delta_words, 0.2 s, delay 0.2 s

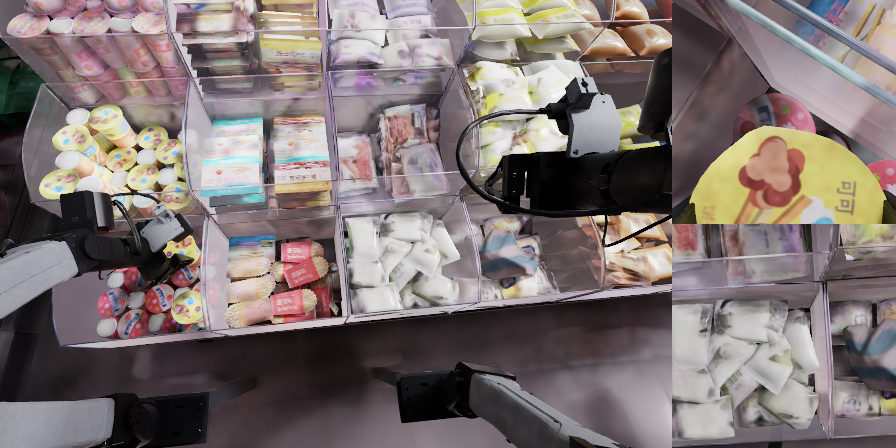R 272 349 213, -5 87 49, 100 2 6, 98. L -315 647 214, 34 87 35, 65 5 -76, 66. Camera 705, 4 92 40, 100 -4 0

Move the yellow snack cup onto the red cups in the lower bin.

R right 0 tipaway 0 L right 13 down 35 near 14 tipnear 3 cw 1 tipright 2 close 14
